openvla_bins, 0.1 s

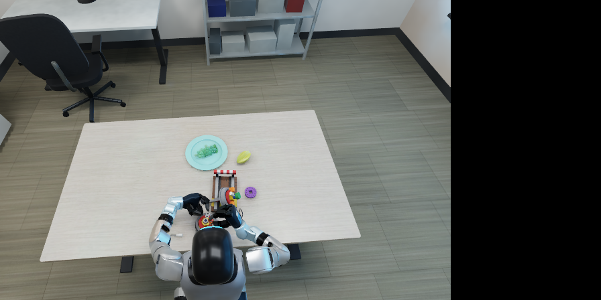R -60 299 1052, -91 35 -22, -20 -84 -51, 25, tips -54 66 112, -51 98 120, -62 49 36. L -94 271 1089, 61 47 -64, 80 -40 46, 28, tips 2 64 124, 2 101 130, 42 42 54. Camera 1215, -1 -56 -83

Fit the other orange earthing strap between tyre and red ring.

128 128 129 128 125 128 27 128 128 128 128 128 128 128 128 128 130 129 127 128 129 128 64 128 128 128 128 128 128 128 128 128
